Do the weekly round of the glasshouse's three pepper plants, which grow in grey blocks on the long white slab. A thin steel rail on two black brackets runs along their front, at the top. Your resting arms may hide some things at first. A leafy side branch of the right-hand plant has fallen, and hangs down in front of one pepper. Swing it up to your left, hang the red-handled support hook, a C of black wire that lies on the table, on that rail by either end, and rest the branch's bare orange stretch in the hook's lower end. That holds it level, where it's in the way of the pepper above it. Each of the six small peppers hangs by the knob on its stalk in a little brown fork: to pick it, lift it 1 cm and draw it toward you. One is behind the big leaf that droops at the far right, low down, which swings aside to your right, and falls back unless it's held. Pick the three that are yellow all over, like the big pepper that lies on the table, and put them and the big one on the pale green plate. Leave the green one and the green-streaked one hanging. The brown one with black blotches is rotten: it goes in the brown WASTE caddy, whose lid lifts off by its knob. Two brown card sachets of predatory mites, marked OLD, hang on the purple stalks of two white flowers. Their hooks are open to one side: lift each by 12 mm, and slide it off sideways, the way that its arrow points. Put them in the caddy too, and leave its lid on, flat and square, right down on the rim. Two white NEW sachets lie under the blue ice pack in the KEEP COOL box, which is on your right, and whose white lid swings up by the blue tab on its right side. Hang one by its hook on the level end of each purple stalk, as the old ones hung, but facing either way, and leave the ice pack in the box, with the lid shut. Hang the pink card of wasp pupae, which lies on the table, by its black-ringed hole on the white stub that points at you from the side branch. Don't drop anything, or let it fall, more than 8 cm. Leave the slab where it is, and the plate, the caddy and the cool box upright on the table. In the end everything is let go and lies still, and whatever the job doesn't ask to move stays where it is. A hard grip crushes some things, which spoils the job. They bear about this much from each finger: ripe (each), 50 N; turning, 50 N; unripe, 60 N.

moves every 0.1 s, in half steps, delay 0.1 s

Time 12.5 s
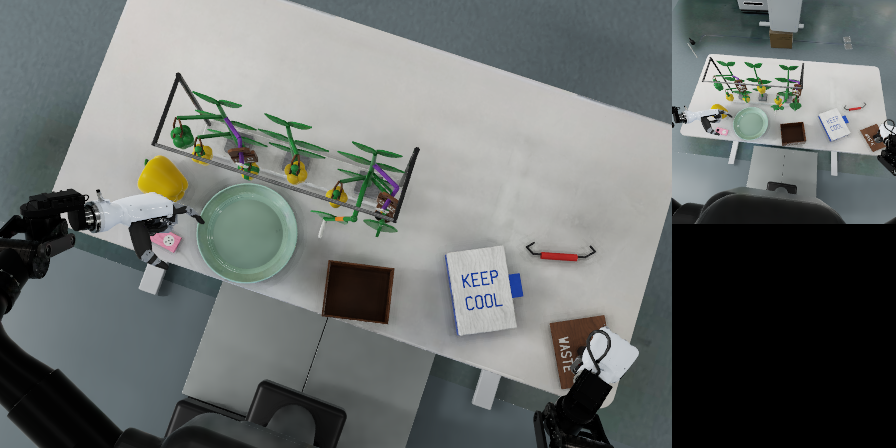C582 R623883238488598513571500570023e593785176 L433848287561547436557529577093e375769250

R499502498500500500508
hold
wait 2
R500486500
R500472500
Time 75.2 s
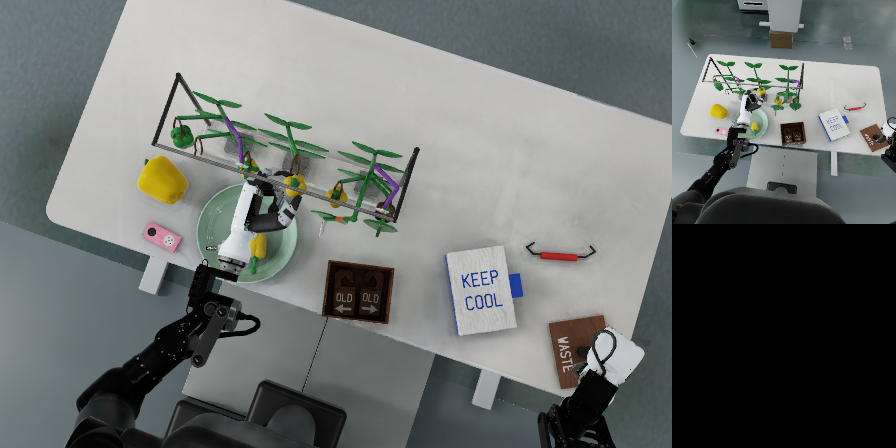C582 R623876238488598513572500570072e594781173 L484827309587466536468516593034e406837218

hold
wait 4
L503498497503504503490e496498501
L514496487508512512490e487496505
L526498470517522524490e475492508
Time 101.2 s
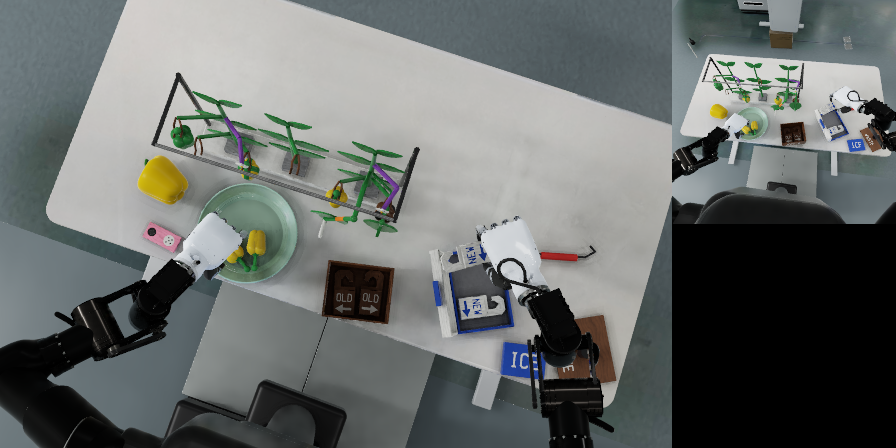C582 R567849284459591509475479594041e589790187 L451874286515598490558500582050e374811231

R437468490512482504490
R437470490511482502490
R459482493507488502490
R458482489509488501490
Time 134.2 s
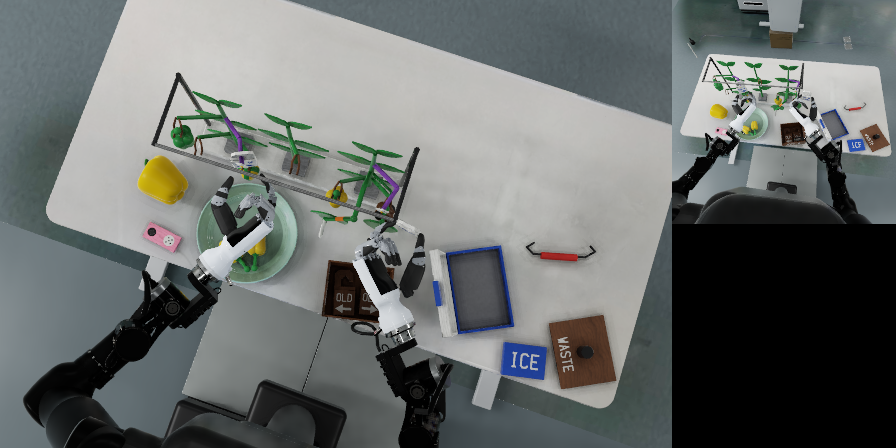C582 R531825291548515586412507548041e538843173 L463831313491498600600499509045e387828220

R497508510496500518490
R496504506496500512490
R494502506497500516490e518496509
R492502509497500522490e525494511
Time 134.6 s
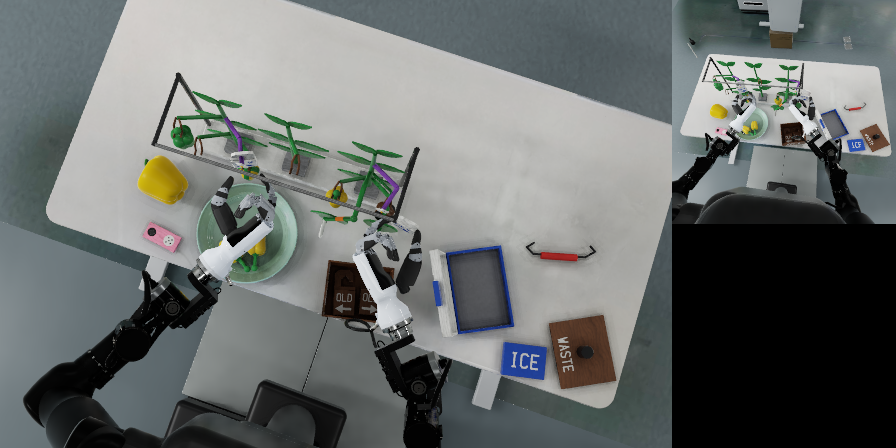C582 R530826292546524586412497548041e541842175 L463831313491498600600499509046e387828220

R499504509497500516490
R499500504500500506490
hold
hold
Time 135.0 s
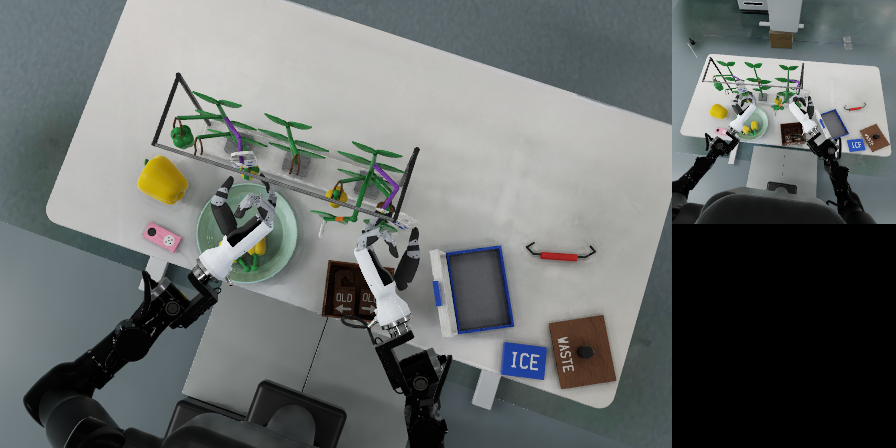C582 R529827294543529585413489548041e544841177 L463831313491498600600499509046e387828220

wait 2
R498496511494498494490
R498494524487498486490
R491486524494498489490
R482488517e532484527
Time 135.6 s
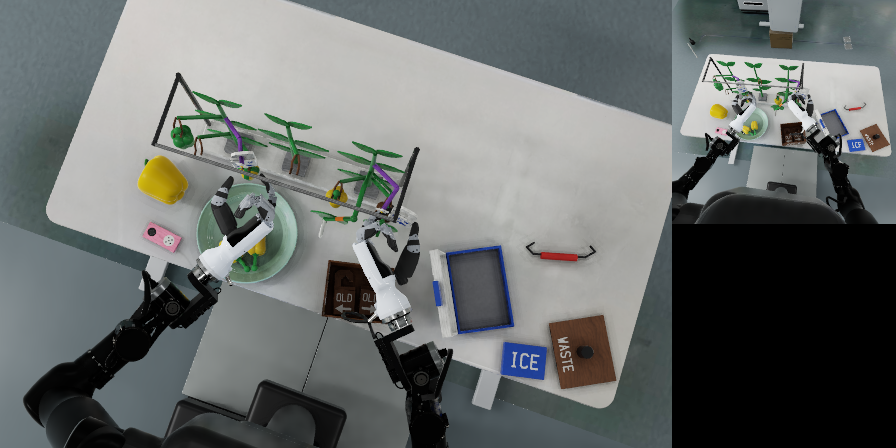C582 R529826296545532584412497548041e545840180 L463831313491498600600499509046e387828220

R477496512e537484521
R487496513
R483496512
R482496510e517488519
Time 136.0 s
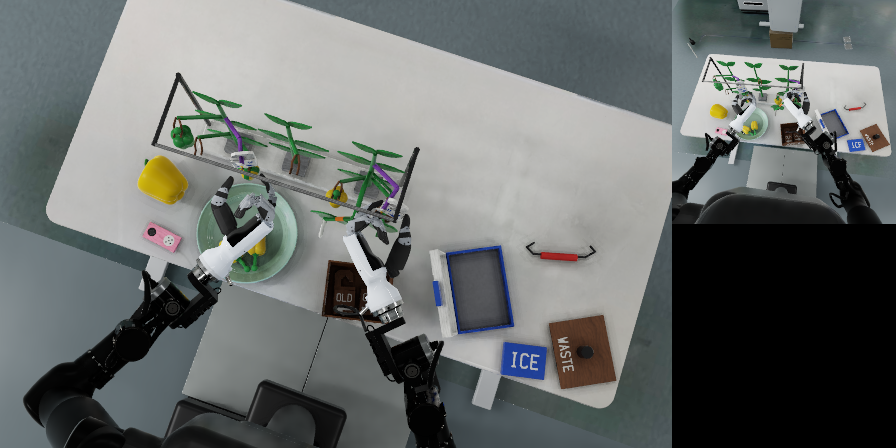C582 R525826299545531584412498548041e549838185 L463831313491498600600499509046e387828220

R484496508e527484518
R499502504502500495490
R503508501502500493490
R503514501501500491490e525488504
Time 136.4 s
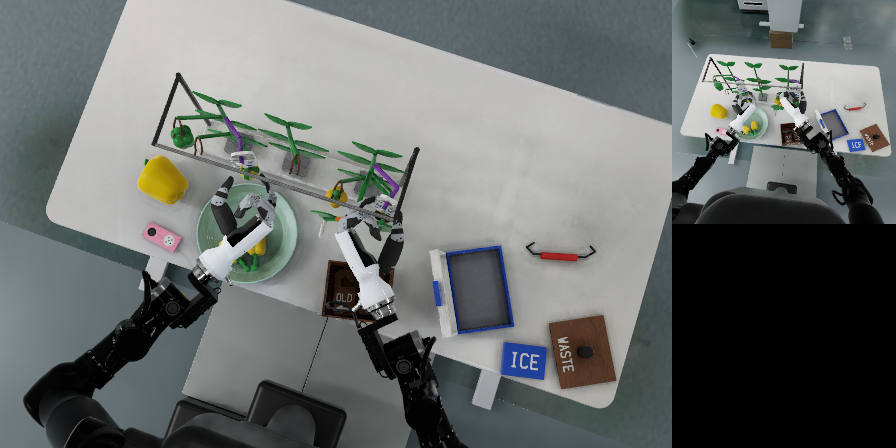C582 R522826300545530584412498547041e552836187 L463831313491498600600499509046e387828220

R503514501502500493490e530484507
R509508501
R504504501
hold
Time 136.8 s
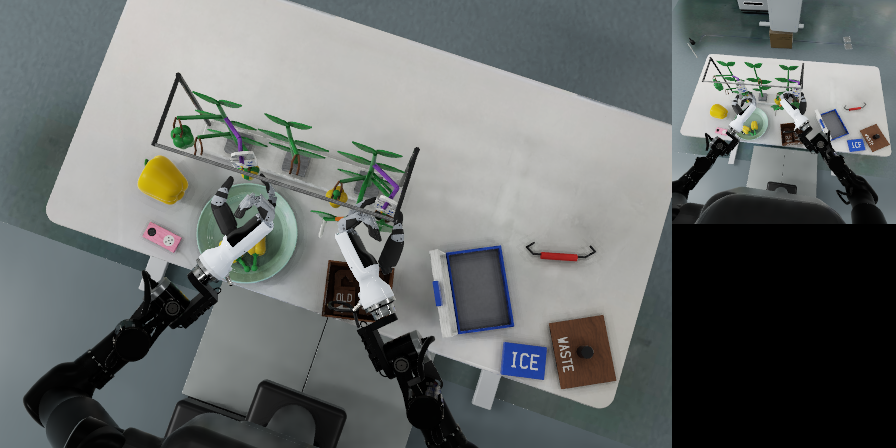C582 R523828300546527585412501547041e555834188 L463831313491498600600499509046e387828220

Re510494505
Re510494505
hold
hold
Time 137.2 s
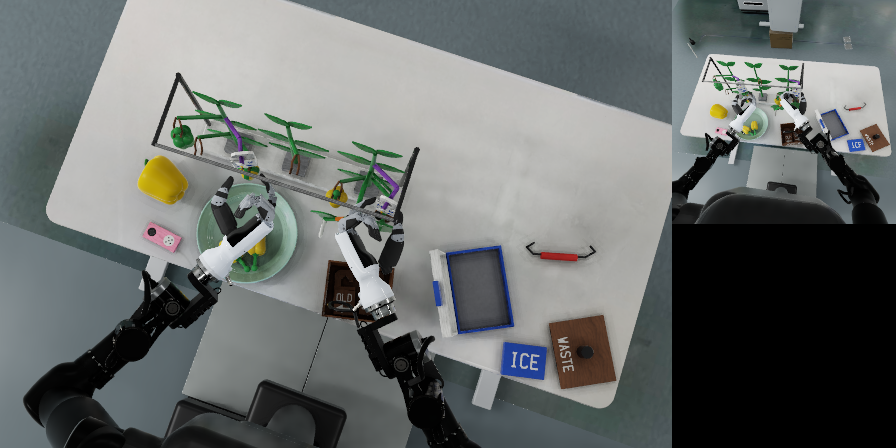C582 R523828300546527585412501547041e556833188 L463831313491498600600499509046e387828220

hold
hold
R500500500500500500515
R500500500500500500515
R500500500500500500507
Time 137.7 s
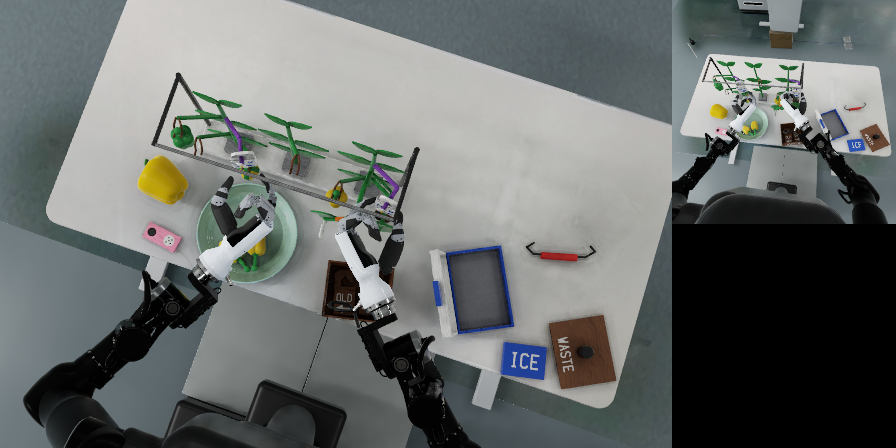C582 R523828300546527585412501547043e556833188 L463831313491498600600499509046e387828220

hold
hold
hold
R494496489
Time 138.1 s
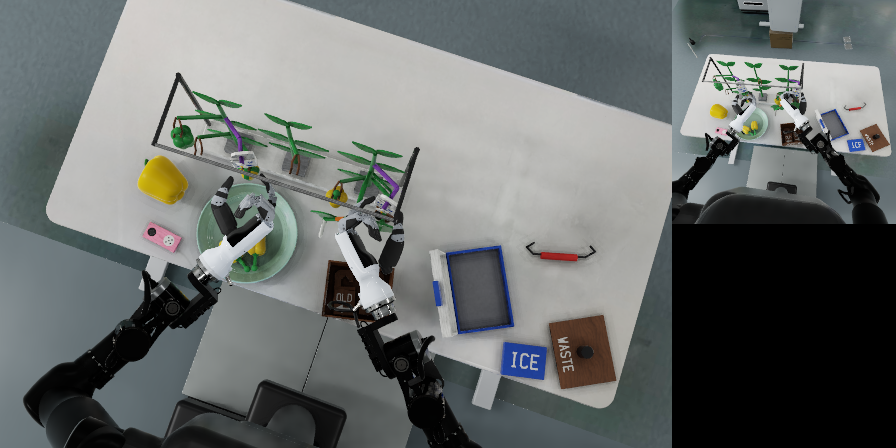C582 R523828300546527585412501547045e557833188 L463831313491498600600499509046e387828220

R489494480
R489494480
R496498489e515492501
R497498491e518490504
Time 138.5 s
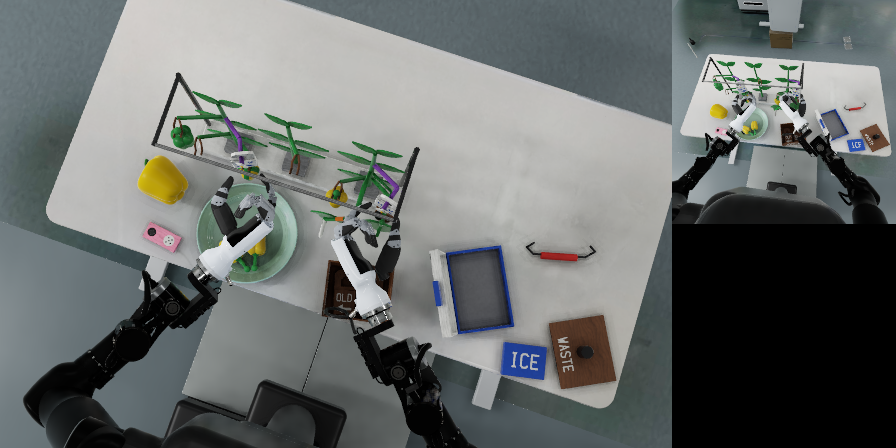C582 R521827297546528585412501547045e557834187 L463831313491498600600499509046e387828220

R497492491
R494492489
R494496489
R494496489
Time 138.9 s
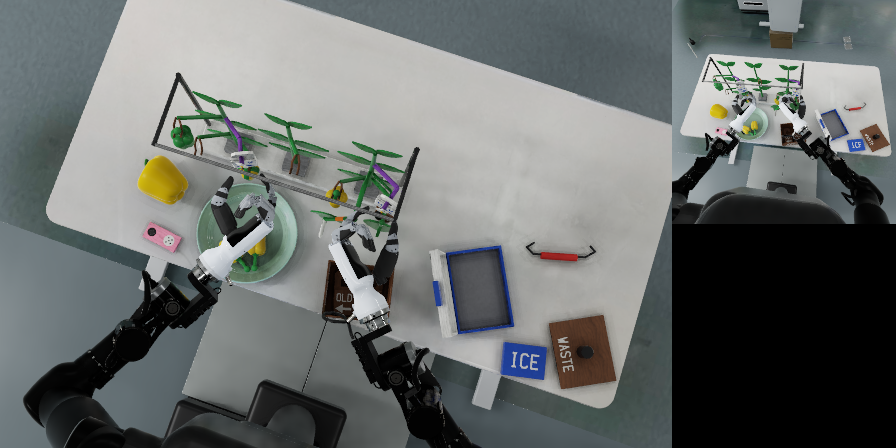C582 R520826296546527585412501547045e559833187 L463831313491498600600499509046e387828220

R494498489e511492502
R498498494e512492504
R502496499
hold
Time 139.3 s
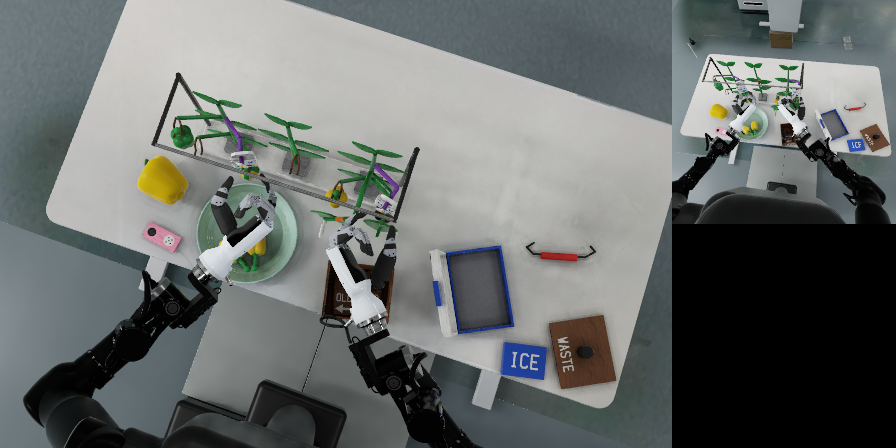C582 R519826294546528585412501547045e561832187 L463831313491498600600499509046e387828220

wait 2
R498498494506498485505
R499500490513496470505
R499502485515494463505
R500502483513494464505
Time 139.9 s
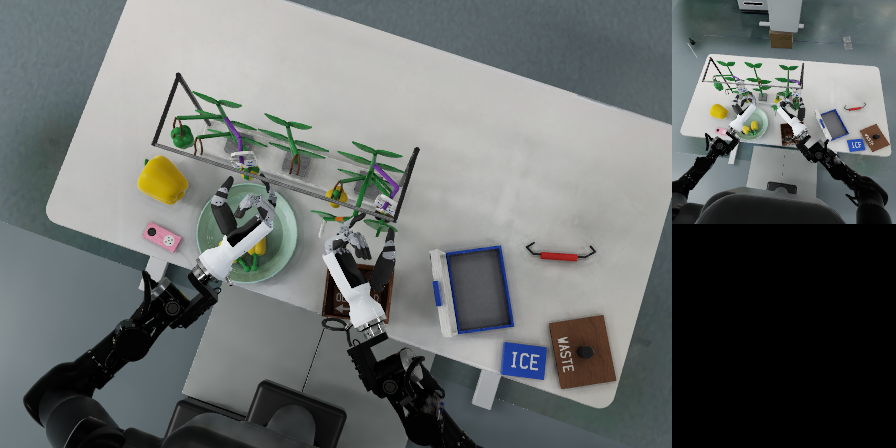C582 R519825292547515587412511546046e563831186 L463831313491498600600499509046e387828220

R500500481513492464505
R499502479513492464505
R499504477513494464505
R499504477513494464505
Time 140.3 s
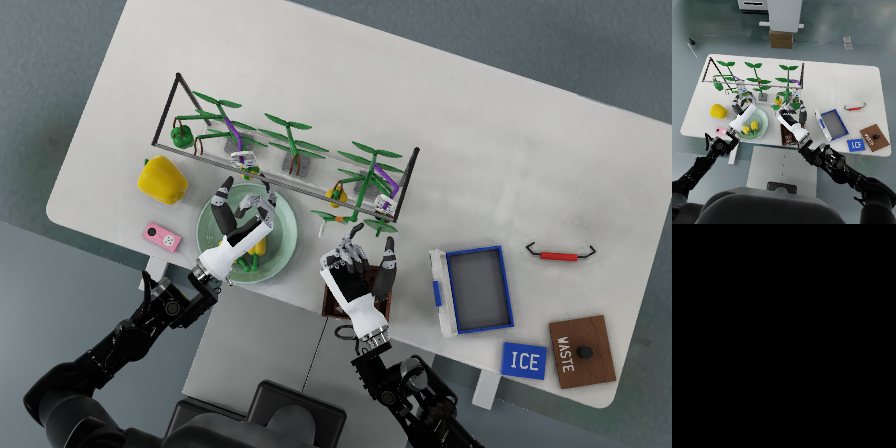C582 R518826288543494590415530543048e568828184 L463831313491498600600499509046e387828220

R499504477513492464505
R500504477513492464505
R500504477513492464506
R502504476513494464505
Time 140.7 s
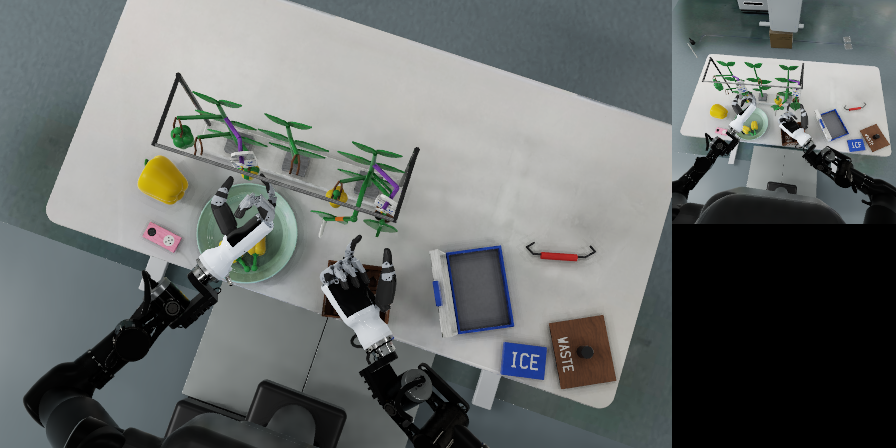C582 R517826283534474590423547542051e573825182 L463831313491498600600499509046e387828220

R504504475516494465505
R504506475516492465505
R507506477513492464505
R509504476513494464505
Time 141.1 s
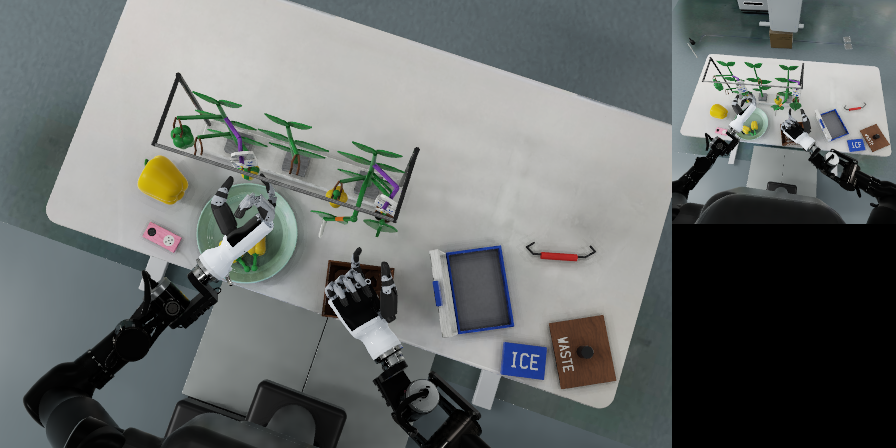C582 R517827278519457588434561544053e577821179 L463831313491498600600499509046e387828220

R511504475516494465505
R511504475516494465505
R512504475515492463505
R512502475515492463505
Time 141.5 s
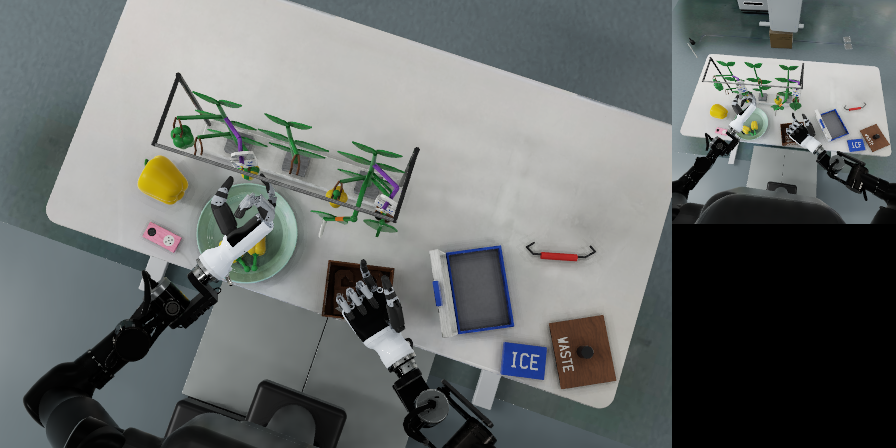C582 R518828272502444583449571549056e582816176 L463831313491498600600499509046e387828220

R512502475516492465505
R512502473514492466500
R514504472514492466505
R514504474513490464505
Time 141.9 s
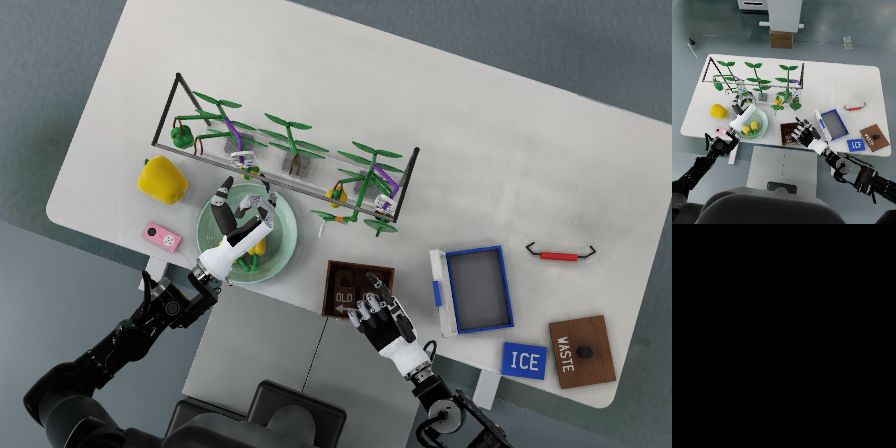C582 R519828266481437575465576554058e586811173 L463831313491498600600499509046e387828220

R514504474513490464505
R516502473515490463505
R516504471513490464505
R516506471511490464505
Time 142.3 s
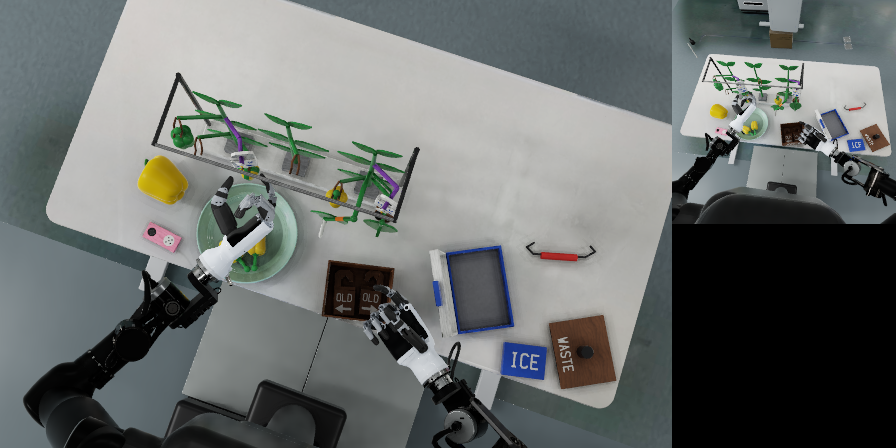C582 R521829260458438566481577560060e590804170 L463831313491498600600499509046e387828220

R518508473511490464505
R520508472513490464505
R520508472511490464505
R521510474509490465500
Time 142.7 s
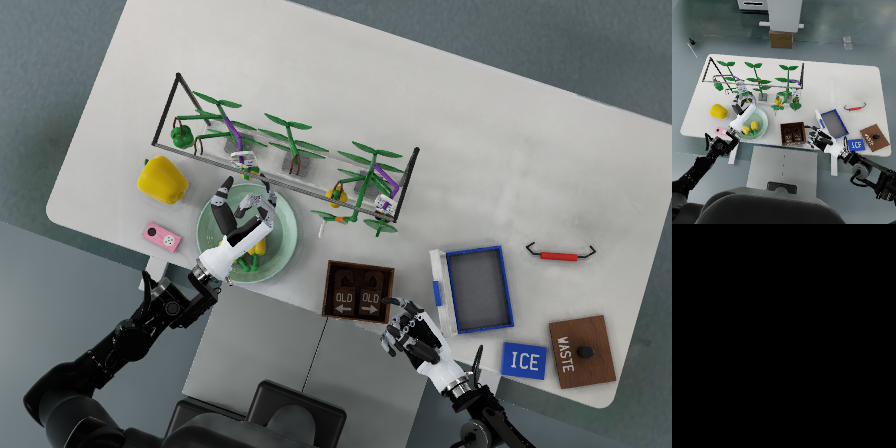C582 R524831254438446556495575566062e592797166 L463831313491498600600499509046e387828220

R523510473510488463505
R523512475510490463505
R526512476509490463505
R525514475509490463505
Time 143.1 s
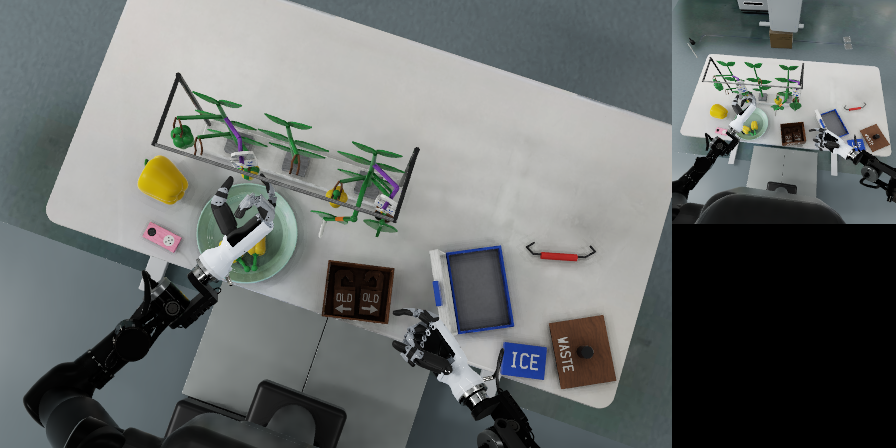C582 R528833248420461547509569572064e594789162 L463831313491498600600499509046e387828220

R528514478509490463505
R528516478509490463505
R531516479508492461505
R533518480506492462505
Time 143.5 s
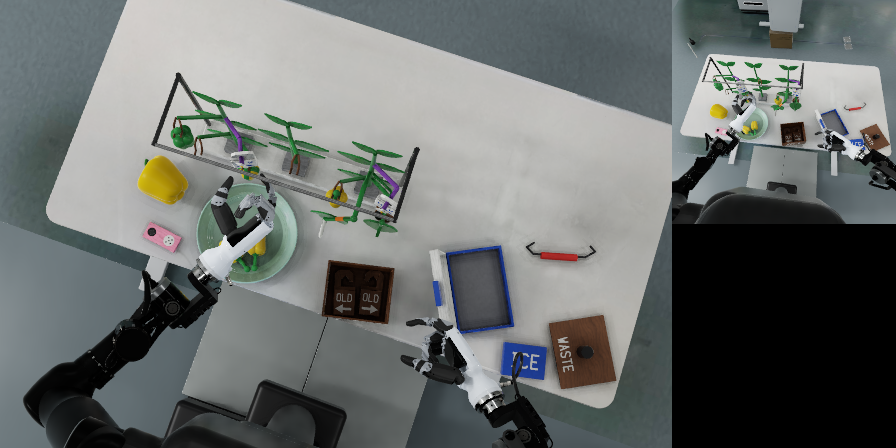C582 R533837243409482538520560577067e594783158 L463831313491498600600499509046e387828220

R536518481509490463505
R537520483509490463500
R539522485506492462505
R542522486506492462505
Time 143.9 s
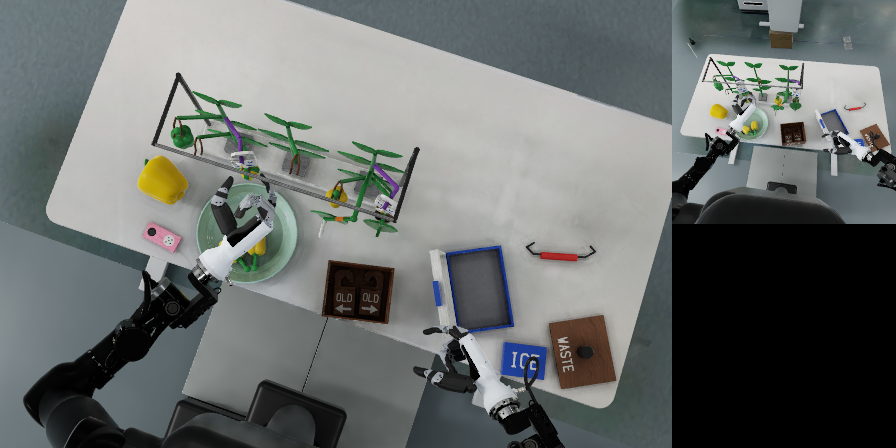C582 R540842239405507530530549582069e594778155 L463831313491498600600499509046e387828220

R544522487507492464505
R545524489507492464505
R547526490506492462500
R550528491506490462500
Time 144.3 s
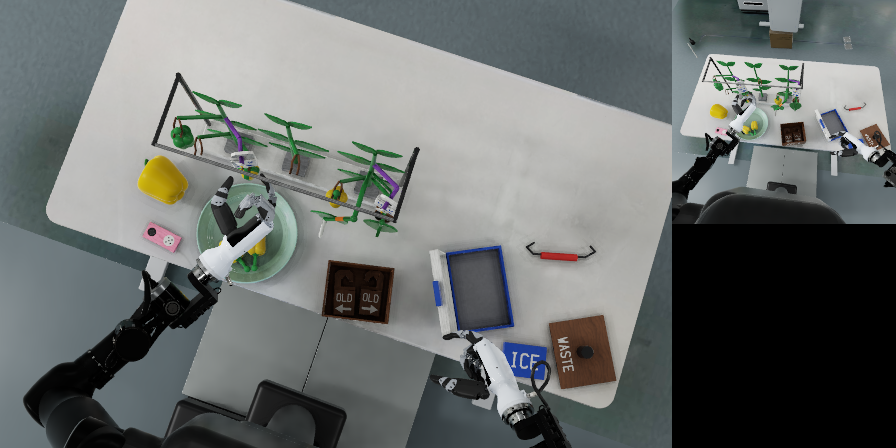C582 R549847236408532524535536586071e593775152 L463831313491498600600499509046e387828220

R552530493504490463500
R555532494504492463500
R556534496504490463500
R558536495502490463500
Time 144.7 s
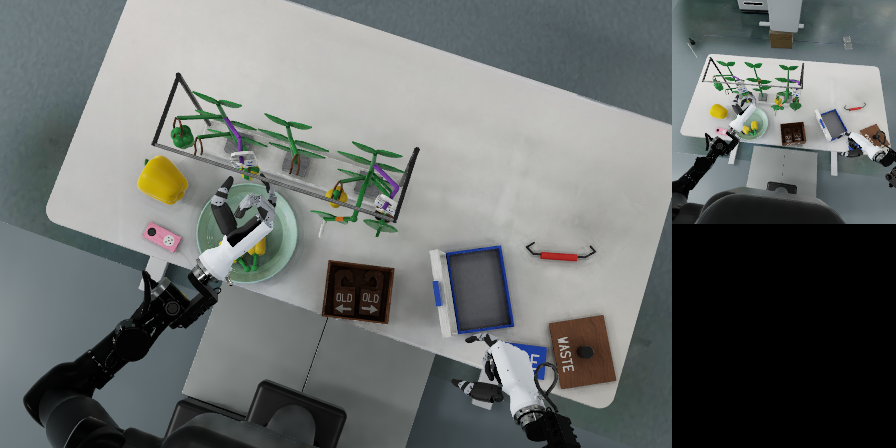C582 R560854234419556519537522590071e593774151 L463831313491498600600499509046e387828220

R556538498502490463500
R554540498503488465500
R532526500502494480500
R532528500500494481500
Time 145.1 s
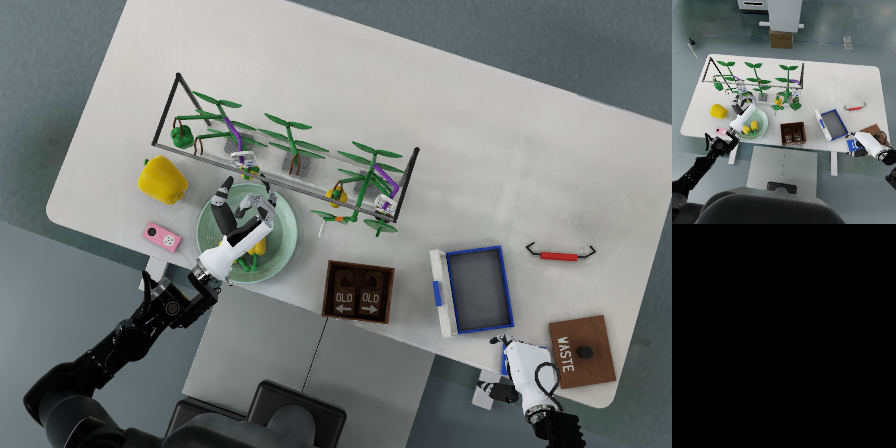C582 R571861233434574515534512593071e593775152 L463831313491498600600499509046e387828220

R546538497500488470500
R531528498499492479500
R530528500499492479500
R542538500499488471500
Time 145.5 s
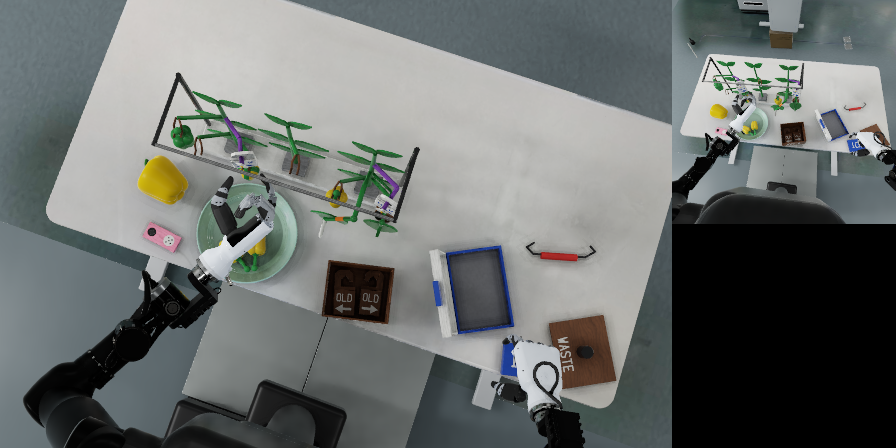C582 R579867233447584511529506595071e593777154 L463831313491498600600499509046e387828220

R528528501500492481500
R522524501499492485500
R528528501499490479500
R528528501500490481500
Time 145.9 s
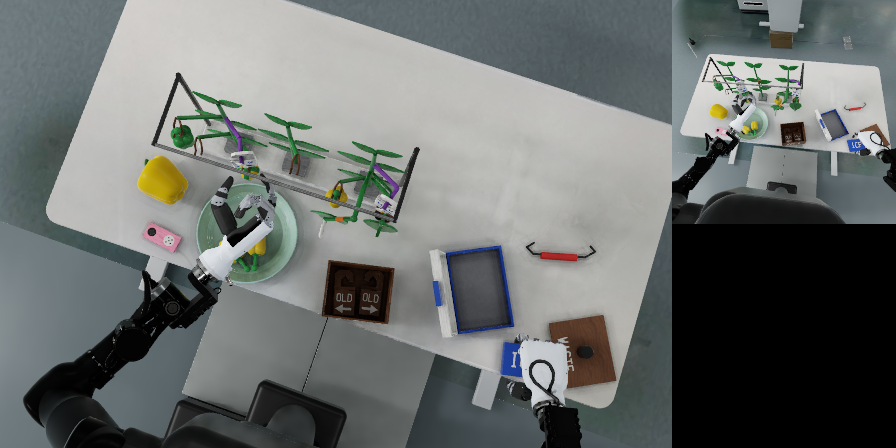C582 R586873233462592507523502597071e594780156 L463831313491498600600499509046e387828220

R515518501499494490500
R513516500499494490500
R511514502501494489500
R510514503499494492500
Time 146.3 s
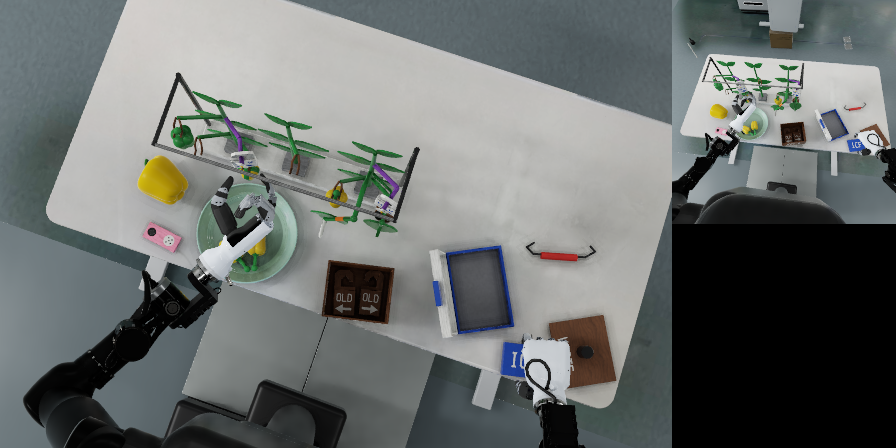C582 R591877233471596505518501598071e594782158 L463831313491498600600499509046e387828220

R509512501499494492500
R509510501500496494500
R507510502500496494500
R506510500500496494500
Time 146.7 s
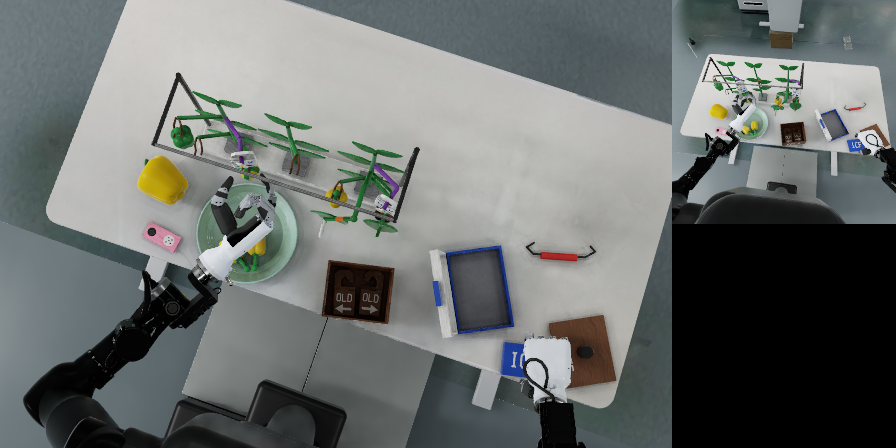C582 R593879233476597504515500599071e594783159 L463831313491498600600499509046e387828220

R506508500500496494500
R504506501
hold
hold
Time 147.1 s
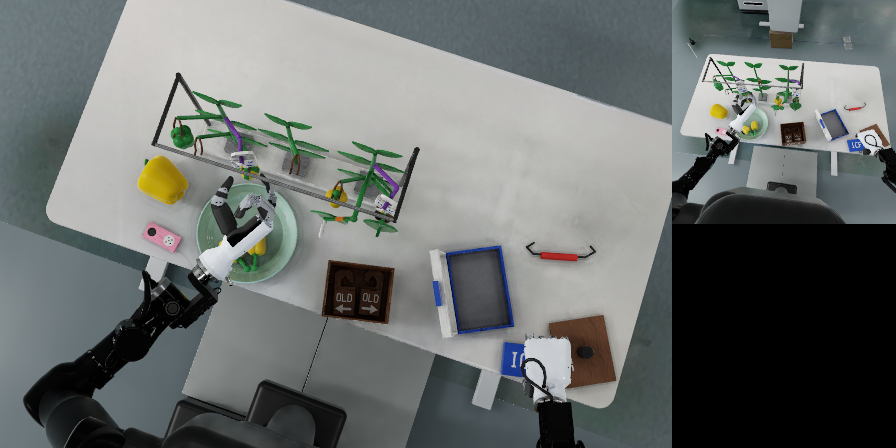C582 R594880233480598503513500599071e594784160 L463831313491498600600499509046e387828220

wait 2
R500516500
R500532500
R497532497
R496524499
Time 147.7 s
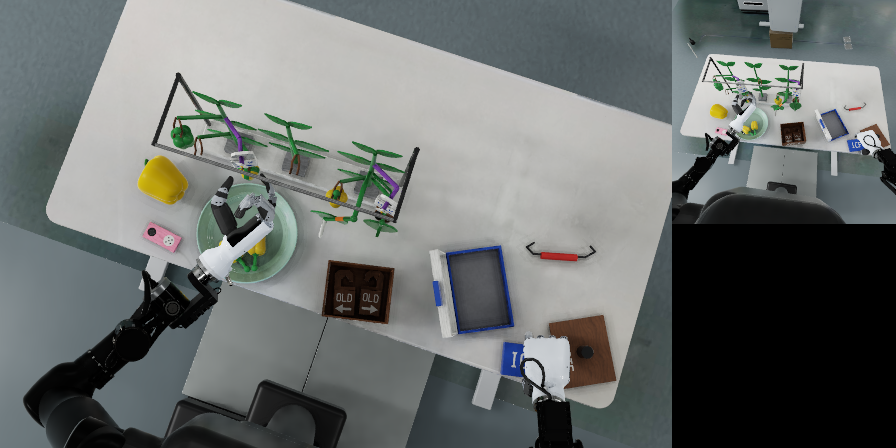C582 R594884233480598503513499599071e594786161 L463831313491498600600499509046e387828220

R498514501
R498508501
R499502498500500500473
R499500498500500500473
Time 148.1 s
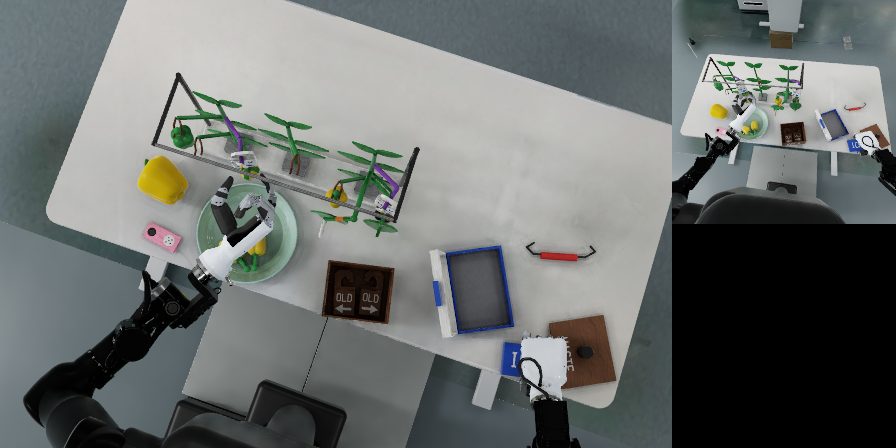C582 R594886233480598503513500599067e594788162 L463831313491498600600499509046e387828220

R498500501500500500489
R500500500500500500489
R498500501501500502489
R498482501
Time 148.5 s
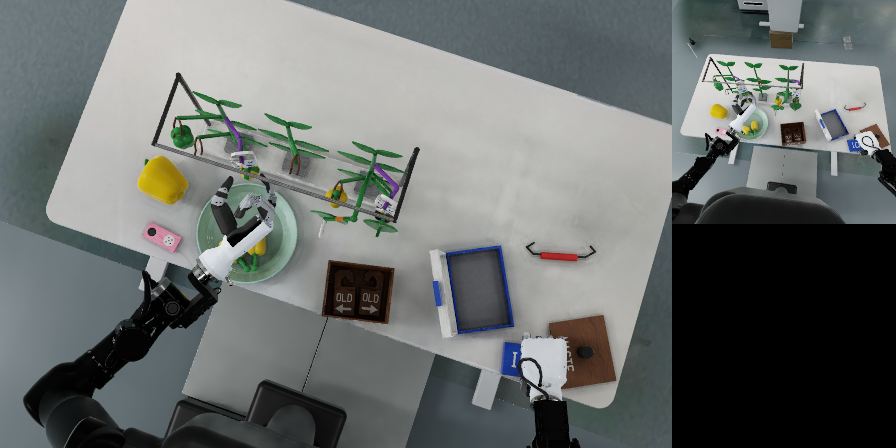C582 R594886233480598503513500599064e594788162 L463831313491498600600499509046e387828220

R500464500
R503452503
R505452502
R505470502
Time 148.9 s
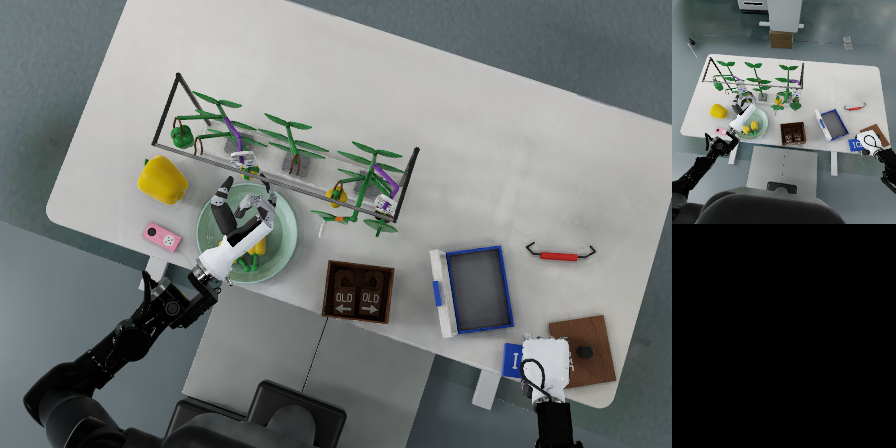C582 R593880233479598503513500599064e594784160 L463831313491498600600499509046e387828220

R503488503
hold
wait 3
R494498519500496500490e501506510
R471496563499486498490e501524534
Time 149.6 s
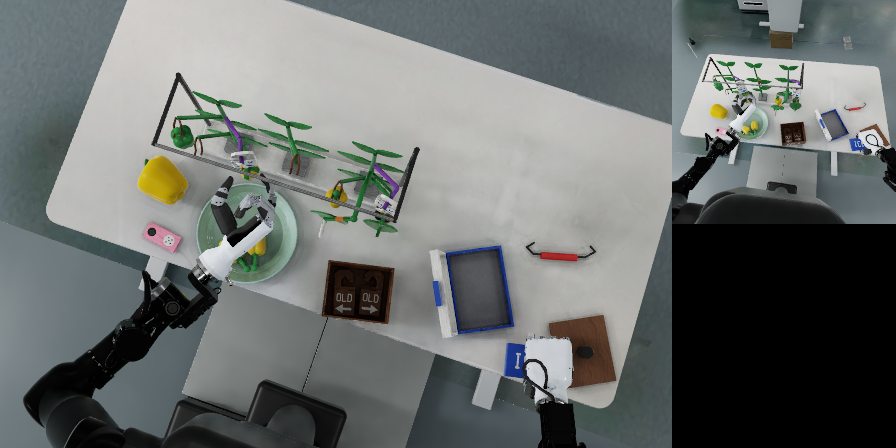C582 R594878233479598503513500599064e594783160 L463831313491498600600499509046e387828220

R441490613502474499490e499544564
R413480642503468501490e491554585
R404472641503470501490e483552592
R409470618501476504490e478542584
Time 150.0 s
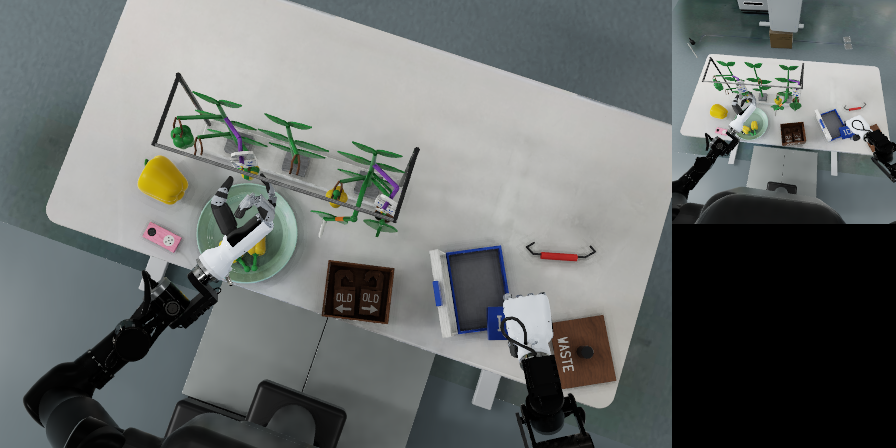C582 R583875255481598499496500600064e593790171 L463831313491498600600499509046e387828220

R435480575501486504490e481526557
R469492532501494502490e490510527
R492500507
hold
